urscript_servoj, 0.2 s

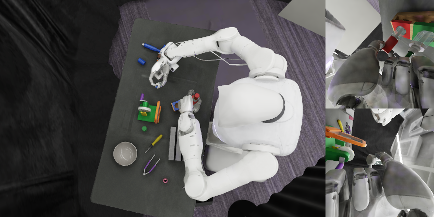R joints 46 -42 39 64 -61 34 34, 468 -142 169, -26 96 -4, -93 -24 28, 26, tips -50 -72 198, -49 -107 196, -28 -72 101, -7 -73 95, 13 -82 86. L joints 72 -33 -14 103 -84 -5 3, 250 -125 95, -44 -58 -69, 78 -63 3, 25, tips -47 73 194, -46 108 195, -26 75 101, -7 77 96, 12 80 85. Camera 393 244 1402, 3 -20 -98, -99 -14 0
servoj([0.7954, -0.7366, 0.6891, 1.1099, -1.0565, 0.5957, 0.5911]) # right
rq_move(186) # right
set_thumb([-0.050, -0.072, 0.198]) # right
set_index([-0.049, -0.107, 0.196]) # right
set_middle([-0.028, -0.072, 0.101]) # right
set_ring([-0.007, -0.073, 0.095]) # right
set_little([0.013, -0.082, 0.086]) # right
servoj([1.2539, -0.5750, -0.2442, 1.7917, -1.4681, -0.0876, 0.0448]) # left
rq_move(187) # left
set_thumb([-0.047, 0.073, 0.194]) # left
set_index([-0.046, 0.108, 0.195]) # left
set_middle([-0.026, 0.075, 0.101]) # left
set_ring([-0.007, 0.077, 0.096]) # left
set_little([0.012, 0.080, 0.085]) # left

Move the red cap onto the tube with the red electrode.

rq_move(222) # right
set_thumb([-0.050, -0.071, 0.198]) # right
servoj([1.2541, -0.5730, -0.2480, 1.7888, -1.4701, -0.0839, 0.0402]) # left
rq_move(218) # left
